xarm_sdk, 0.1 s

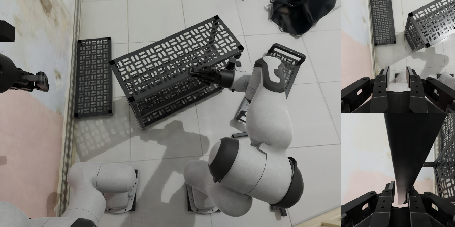R 418 -139 417, 18 98 1, 0 1 -100, 17. L 180 278 747, 28 0 -96, 1 -100 0, 30. Camera -50 -39 1190, 35 0 -94, 1 -100 1
right.set_servo_cartesian([418.2, -139.3, 416.7, -89.1, 0.0, -10.5])
right.set_gripper_position(171)
left.set_servo_cartesian([179.5, 278.4, 746.8, -179.9, -16.2, 0.3])
left.set_gripper_position(299)

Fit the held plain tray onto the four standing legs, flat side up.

right.set_servo_cartesian([420.7, -140.5, 416.7, -89.2, -0.8, -11.4])
right.set_gripper_position(1)
left.set_servo_cartesian([179.5, 278.6, 746.8, -179.8, -16.2, 0.3])
left.set_gripper_position(297)
